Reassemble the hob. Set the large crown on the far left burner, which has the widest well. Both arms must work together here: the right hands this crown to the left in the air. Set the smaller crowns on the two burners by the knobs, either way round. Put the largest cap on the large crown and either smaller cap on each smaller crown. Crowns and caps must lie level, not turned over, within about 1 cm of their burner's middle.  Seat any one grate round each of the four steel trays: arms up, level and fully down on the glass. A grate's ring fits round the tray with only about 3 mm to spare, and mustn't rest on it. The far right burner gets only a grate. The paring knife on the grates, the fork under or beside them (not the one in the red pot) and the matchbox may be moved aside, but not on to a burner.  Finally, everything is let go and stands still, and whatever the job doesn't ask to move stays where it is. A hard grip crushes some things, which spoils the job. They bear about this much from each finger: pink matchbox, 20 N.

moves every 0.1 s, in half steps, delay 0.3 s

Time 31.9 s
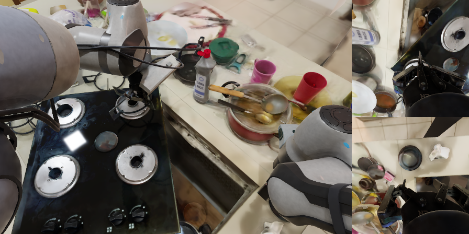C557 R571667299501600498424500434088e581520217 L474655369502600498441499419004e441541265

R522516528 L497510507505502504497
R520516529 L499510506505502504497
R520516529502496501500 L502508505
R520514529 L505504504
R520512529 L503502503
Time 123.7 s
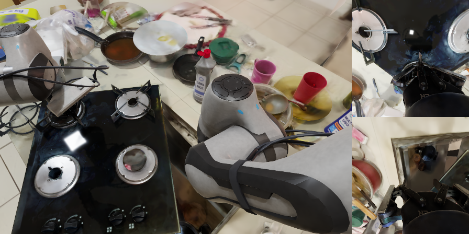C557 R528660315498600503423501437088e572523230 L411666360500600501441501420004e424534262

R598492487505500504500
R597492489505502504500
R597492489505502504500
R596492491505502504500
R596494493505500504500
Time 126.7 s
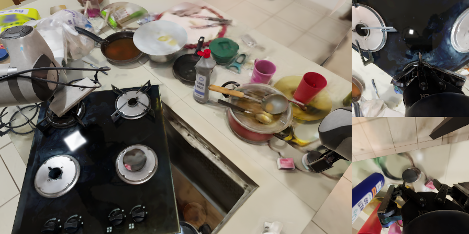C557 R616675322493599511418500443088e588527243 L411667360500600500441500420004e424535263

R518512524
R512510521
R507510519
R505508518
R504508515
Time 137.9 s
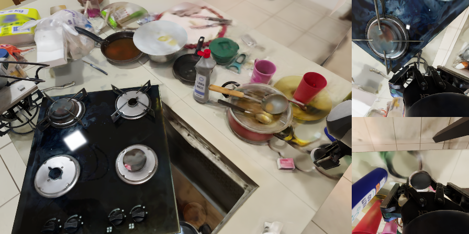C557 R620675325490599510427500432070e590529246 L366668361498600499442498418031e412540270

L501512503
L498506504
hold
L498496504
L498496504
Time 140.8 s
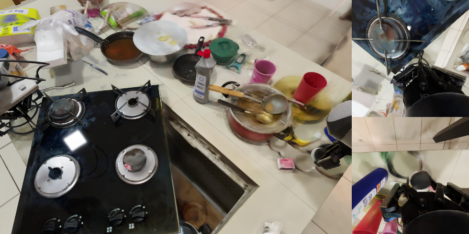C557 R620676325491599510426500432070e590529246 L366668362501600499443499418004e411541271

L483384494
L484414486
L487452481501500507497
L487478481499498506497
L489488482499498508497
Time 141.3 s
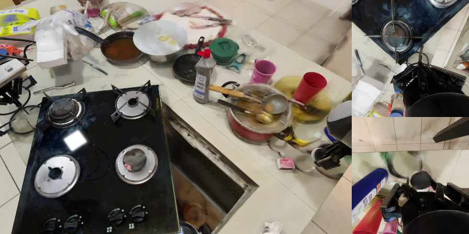C557 R620676325491599510426500432070e590529246 L365652366503600500442502418004e411539268

L490488482499498506497
L495486487
L501486494
L503490497
L504496502
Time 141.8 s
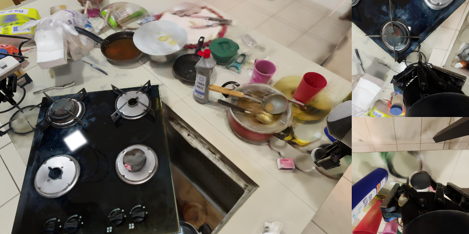C557 R620676325491599510426500432070e590529246 L363650364500600499442499418004e410537266

L500502504
L498506505
L496506505
L496504505
L496504505
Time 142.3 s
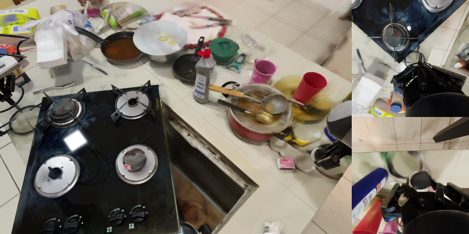C557 R620676325491599510426500432070e590529246 L364649363500600500443500418004e411535264

L496502505
L498502505
L498502504
L498502504
L526502492
L551502479
L577502467
L571498464
L579490457
L580484449
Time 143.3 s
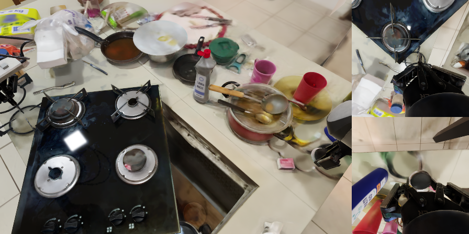C557 R620676325491599510426500432070e590529246 L368650363499600499443498418004e412535263

L589484444
L573484450
L578486450
L580486449
L590488447
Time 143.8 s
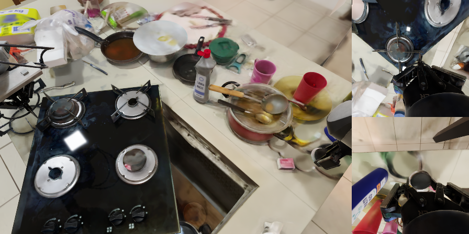C557 R620676325491599510426500432070e590529246 L381651357498600499443498418004e415531257

L575486455
L578486454503502497497
L580486451
L588486448
L574486454
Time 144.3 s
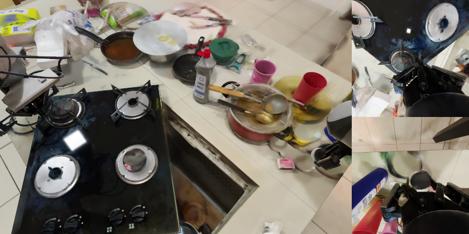C557 R620676325491599510427500432070e590529246 L396651351498600499443498418004e417527249

L576484453
L577484452
L585484449
L571486455
L574484454502502496497
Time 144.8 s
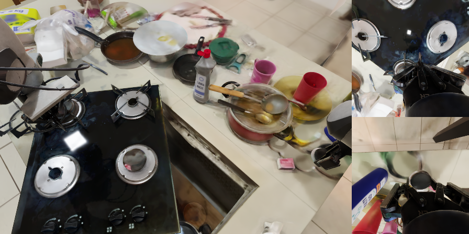C557 R620676325491599510427500432070e590529246 L409650344498600499442498418004e417524243

L574484453
L582486450
L567486458
L571486455
L574484454
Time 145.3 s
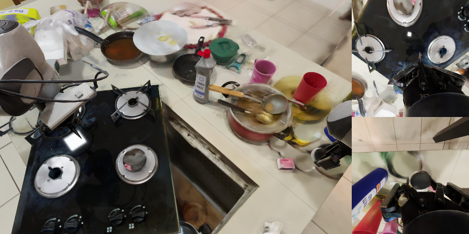C557 R620676325491599510427500432070e590529246 L422650339499600499442498419004e418523238

L582484450
L566484457
L568484456
L569486455503502499497
L580486451
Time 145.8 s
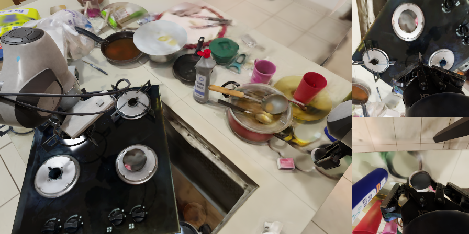C557 R620676325491599510426500432070e590529246 L437650332499600498442498419004e419522234

L563486458
L566486456
L568484456
L577484452
L563484458
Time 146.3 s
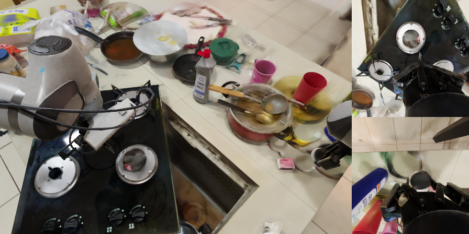C557 R620676325491599510426500432070e590529246 L449650326499600499441498419004e420521231

L566486457
L566486456
L577486452
L563486458
L566488456
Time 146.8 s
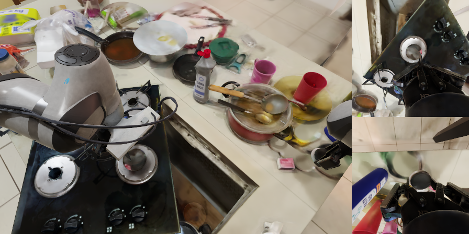C557 R620676325491599510426500432070e590529246 L462650320499600499441498419004e421521229

L564488457
L565488459502500496497
L561488462
L545488470
L528500478
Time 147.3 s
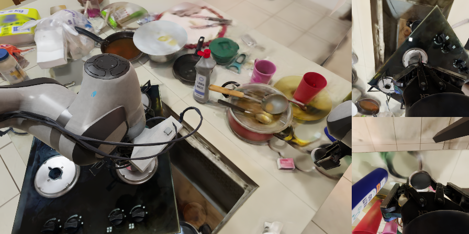C557 R620676325491599510427500432070e590529246 L476650314498600500440499420004e423521228

L518510484
L512518488
L512522488
L512524488
L516526490
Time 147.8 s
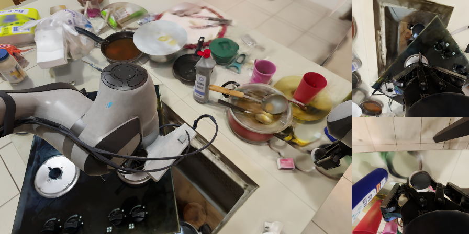C557 R620676325491599510427500432069e590529246 L480650311499600501440500420004e424521228

L516526490
L517528492
L515522491
L514516493
L511510494
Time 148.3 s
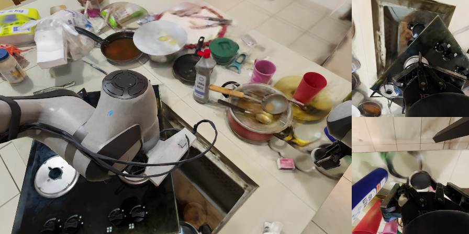C557 R620676325491599510427500432069e590529246 L480654310499600501440500420004e425521229

L511506494
L511504494
L511504494
L511504496
L508504497
L504504500
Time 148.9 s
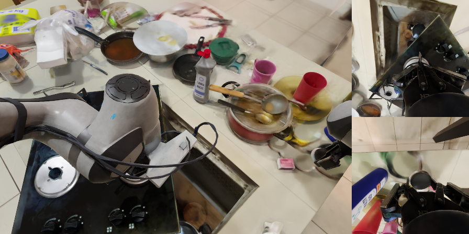C557 R620676325491599510427500432069e590529246 L481655310499600501440500420004e426522230

hold
hold
hold
L498498504
L498498504
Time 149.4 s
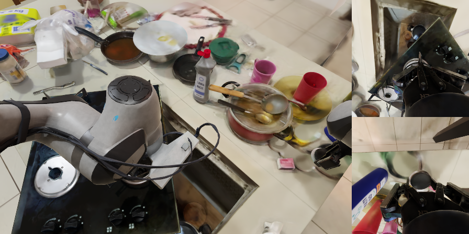C557 R620676325491599510427500432069e590529246 L482656309500600500441500420004e426522230

hold
hold
hold
hold
L500512500
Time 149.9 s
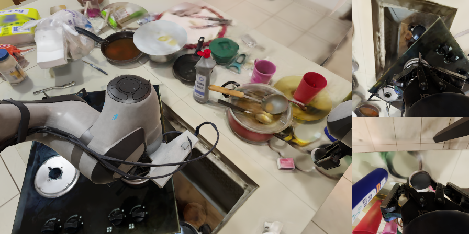C557 R620676325491599510427500432069e590529246 L482656310500600500441500419004e427522231

L500522500
L499532502
L499538502
L499530502
L498526499
L498522499
L498512499
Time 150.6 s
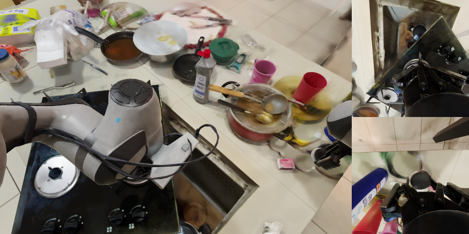C557 R620676325491599510427500432069e590529246 L482661310500600500441500419004e428523233

L498512499
L498514499
L496514498
L496518498
L495522498
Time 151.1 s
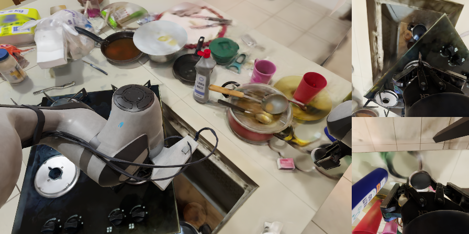C557 R620676325491599510427500432069e590529246 L482663310500600500441500419004e430523236

L495520498
L495516498
L493512497
L493508497
L493506497
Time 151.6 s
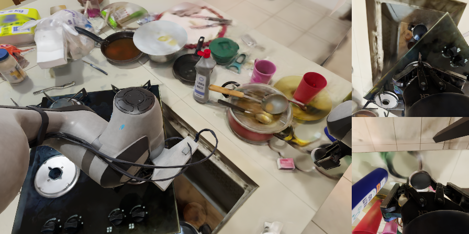C557 R620676325491599510427500432069e590529246 L483665310500600500441500419004e431524237

L494506495
L494504495
L495504496
L495502496
L495502498
hold
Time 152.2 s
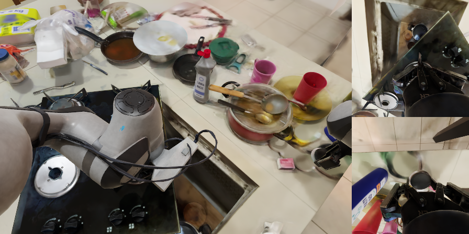C557 R620676325491599510427500432069e590529246 L482666310500600500441500419004e431524238

hold
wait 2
L498500499499502502526
L498500499499502502526
L498500499499502502526
L499498502500500500515
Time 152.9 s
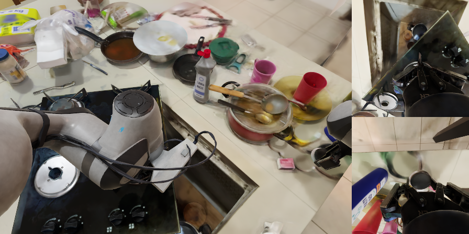C557 R620676325491599510427500432069e590529246 L482666310500600500441500420004e431524238

L501496503
L501496503
L501496503
L501496503
L501496503
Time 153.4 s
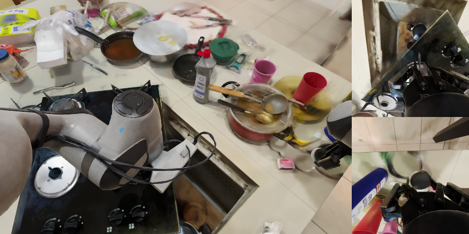C557 R620676325491599510427500432069e590528245 L482666310500600500440500420030e430524236

L501496503
L501496503
hold
R474486490 L499468502
R449472481500498500490 L499438502
R425458472 L496412498
R430462470 L494416493
R425456462499498497490 L469428497499508502500
R423454456 L444448503499516502500
R418452454499498497490 L422460508497522501500
R432462460 L429474505497516501500
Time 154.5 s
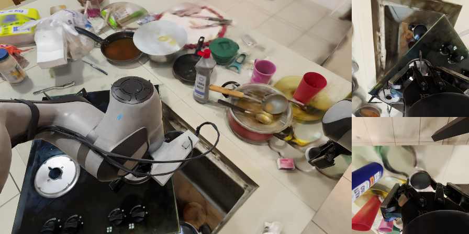C557 R611671324489599511428499431069e588526240 L482656312500600501439501420030e427522233

R430460461502498496490 L423486505497520501500
R428460461 L421492504497524501500
R418458458500498496490 L412496506497528501500
R432466465 L427496502499520502500
R429466468 L424496503499522502500
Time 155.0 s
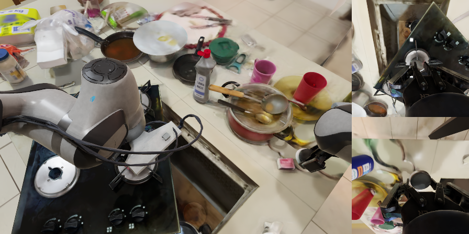C557 R599664319489599510429499429069e585522228 L470652317501600501429501429030e423521229

R426468469500498496490 L423494505499526502500
R416468468 L414496509500530500500
R431474473 L432494504500522500500
R428476476502498495490 L427496506500524500500
R425478477 L426496508500526500500
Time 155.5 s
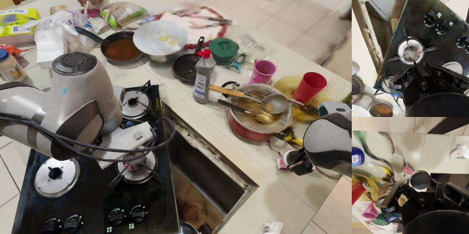C557 R583658315488599509431498427069e583520218 L454652322500600500418500443030e420521229

R414480476501498494490 L417496513500532500500
R432484480 L435496508500524500500
R429486483 L431496511500524500500
R425490486502498495490 L432498515500526500500
R414492487 L423498520501532498500
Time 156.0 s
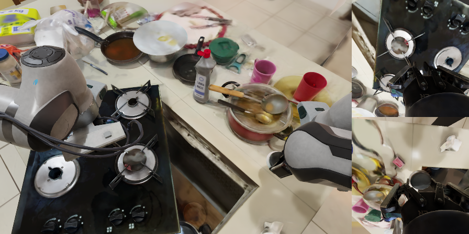C557 R569655312488599509433498426069e581520213 L440652325499600500409499458030e418521230

R430492490 L437498518501524498500
R426492495 L435500523500524500500
R423492500503500497490 L434502525500526500500
R411492503 L424504531500530500500
R427494506 L439508527500524500500
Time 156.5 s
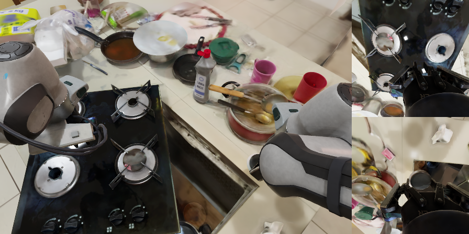C557 R556654310488599508435498424069e579520212 L428652328500600500404500473030e416521230

R420498507503500497490 L436512530497524501500
R416502510 L435514532497526501500
R403504511502500496490 L426516537497530501500
R420508512 L442516531496522498500
R417512513502498496490 L439516532496522498500
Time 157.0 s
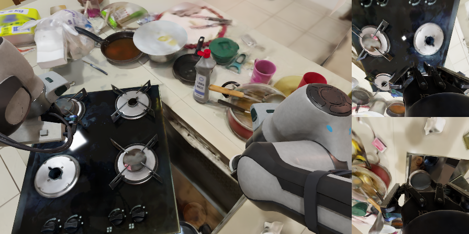C557 R543652309488599509436499423069e578520212 L415651332500600501400500491030e414521231

R415514514 L439516534496524498500
R403514515 L431514537497528497500
R416512515502500496490 L447514531497520497500
R412512515 L441514533495522496500
R407512515501498498490 L439516534495524496500
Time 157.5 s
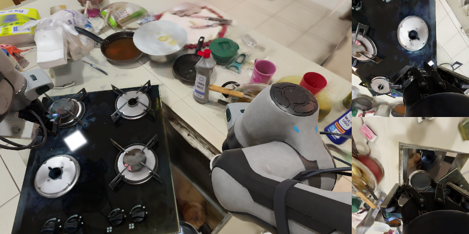C557 R527651309488599508438499422069e575521215 L399652337498600502401498511030e414523237

R399512515 L428516538495528496500
R415512514 L445514530495520496500
R411514512501498498490 L441516533495520496500
R407514511 L439514534495524496500
R397514510 L430514538495528496500
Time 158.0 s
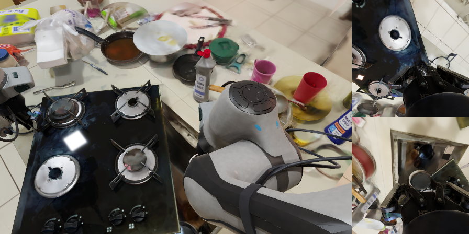C557 R514651309488599508439499421069e572521220 L386652341498600502404497527030e413524242

R412514506 L444514532495522496500
R407514506499498497490 L441516533495522496500
R404514507 L438516535495524496500
R395512509 L429514540496526494500
R411512508500500500490 L445514534496520494500
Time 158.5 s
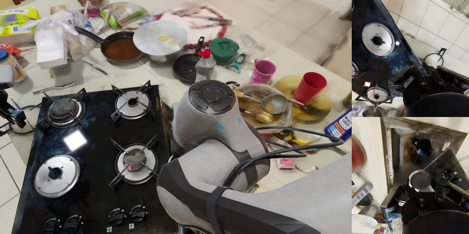C557 R499651310488599508441500419069e568523227 L372653346497600502410497544030e411527250

R407514506 L442516535496520494500
R404516507501498498490 L441516539496522494500
R395514505 L432516544496526494500
R410514505 L449516539496520494500
R403516504500498500490 L447518540496520494500
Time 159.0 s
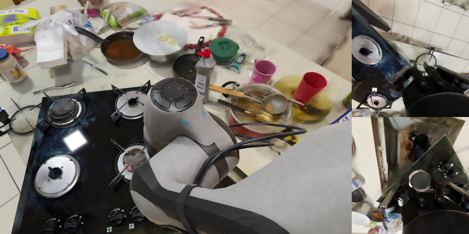C557 R484651310488599508442500418069e564526234 L358653350497600501419497558030e408531257

R401516505 L443518542497522492500
R392516506 L435518547499526493500
R408516504 L449516540499520493500
R403518504500500500490 L473518531499510493500
R401518505501498498490 L500516524499504493500
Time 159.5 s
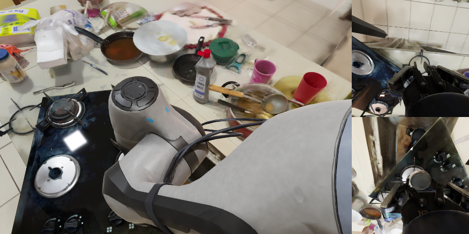C557 R471650310488599508444500417069e559529239 L345653354497600500428498569030e405535263

R392516506 L517514521500500491500
R407518506 L520510518500500491500
R404520507 L520510514500500491500
R402520508501500498490 L517510512500498491500
R393520508 L513510510501498494500
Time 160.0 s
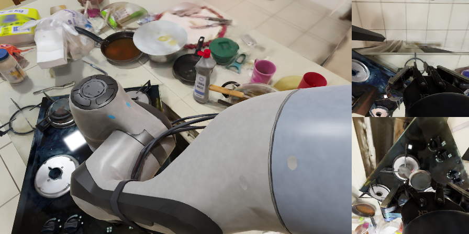C557 R456650310488599507446499416069e553534245 L340654357497600500432498573030e402539266

R410520510 L507508510
R405522510503500499490 L502506505
R401524510
R392522510504500500490
R408524509 L501496498
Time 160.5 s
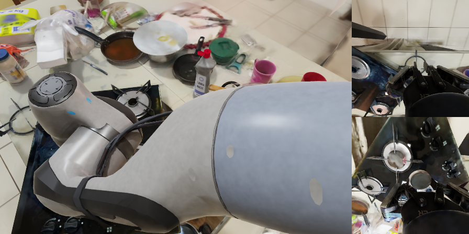C557 R440649310488599506448498414069e544541250 L342656358500600500431500572030e402540268

R405524510 L499496497
R401526510503502497490 L500496496
R392524510 L500496496
R407524511503502497490 L500496496
R403534511 L500498496
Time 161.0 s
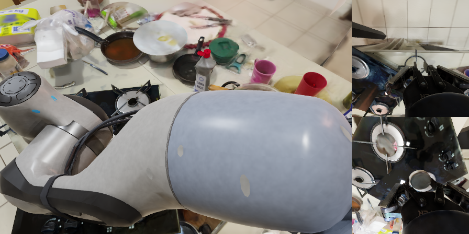C557 R426649310487599505450498413069e536550253 L342656359500600500431500572030e401540268

R400542512504502500490 L502498496
R398546513 L502496496
R414568511 L502498496
R436584510505502498490 L502498496
R457586511505504498490 L502498496
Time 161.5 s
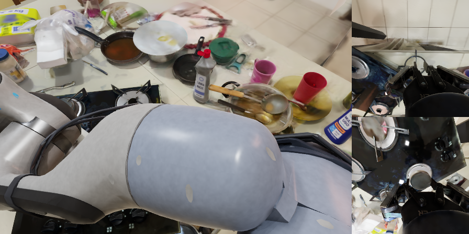C557 R411650309487599504452498412069e526562254 L342656359500600500431500572030e401540268

R473582512505504498490 L502498496
R481570509507504499490 L502498496
R481560507507504499490 L502498496
R482552505508502501490 L502498496
R480548504508502501490 L502498496
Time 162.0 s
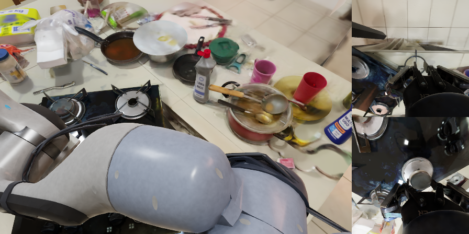C557 R407660310488599503452497412069e520572255 L342656359500600500431500572030e401540268

R481540502508502501490 L502498496
R481542502508502501490
R481542502508502501490
R481544502508504501490
R481548502508504501490
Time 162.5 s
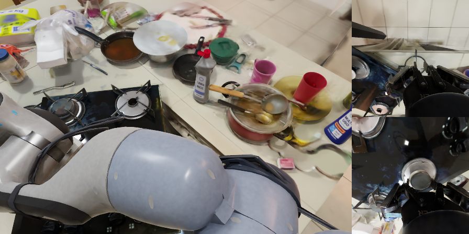C557 R407664311489599503452498412069e520574256 L342655358500600500431500572030e401540268

R481544502508504501490
R481538502508504501490
R482532501508504501490
R481528502508504501490
R483524499505502502490
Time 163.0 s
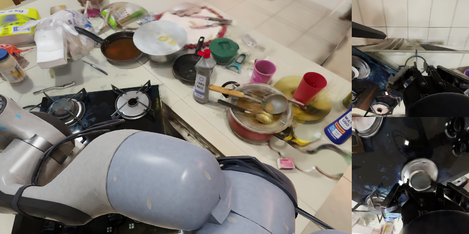C557 R407667311489599504452498412069e519576256 L342655358501600500431500572030e401539267

R487518499
R493508501
R501508503
R504508502
R504508500
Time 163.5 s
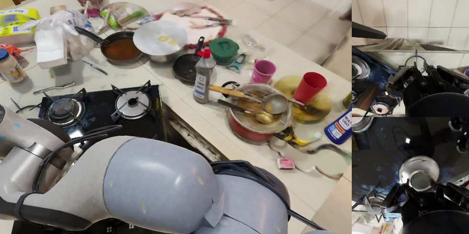C557 R404670311488599507451500413069e518578255 L342655358501600500431500572030e401539268

R504508500
R504508500
R504508500
R504508500
R504508500
R504508500
R504508500
R505508498 L499530502
R508508497 L497560501499502502500
R508508497 L497574501
R511508496 L498590505
R511508494 L496590509
R513510495 L497584512
